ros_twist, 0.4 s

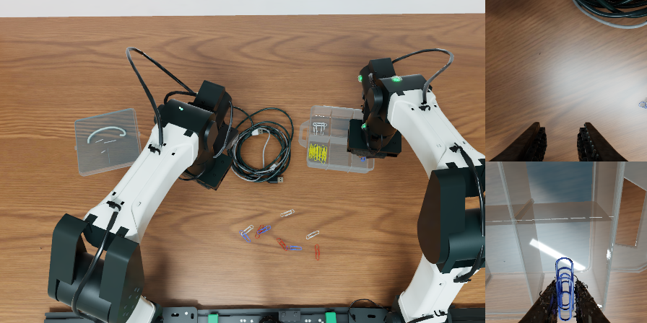R 356 -205 60, -5 0 -100, -14 -99 1, 7. L 289 134 113, -2 0 -100, -48 -88 0, 17. Camera 41 30 897, 34 3 -94, 1 -100 -3

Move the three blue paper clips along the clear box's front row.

right_twist: {linear: {x: 0.000, y: 0.000, z: -0.034}, angular: {x: 0.00, y: -0.01, z: 0.00}}
right_gripper: {position: 0.000}
left_twist: {linear: {x: 0.000, y: 0.000, z: 0.000}, angular: {x: 0.00, y: 0.00, z: 0.00}}
left_gripper: {position: 0.018}
